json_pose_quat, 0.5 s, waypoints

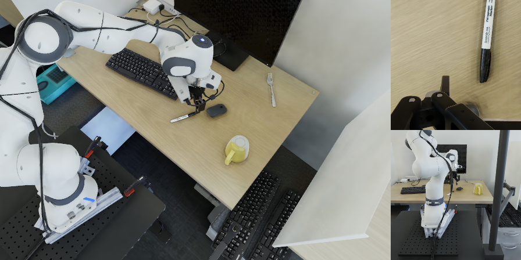R 571 -108 90, -12 1 -99, 44 89 -4, 75. Camera 110 -492 1022, 35 29 -89, 63 -77 0
{"arm": {"position": [0.571, -0.108, 0.090], "rotation": [0.057, -0.229, -0.972, 0.008], "gripper": 0.075}}

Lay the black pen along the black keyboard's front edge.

{"arm": {"position": [0.534, -0.085, 0.101], "rotation": [0.036, -0.242, -0.970, -0.008], "gripper": 0.074}}
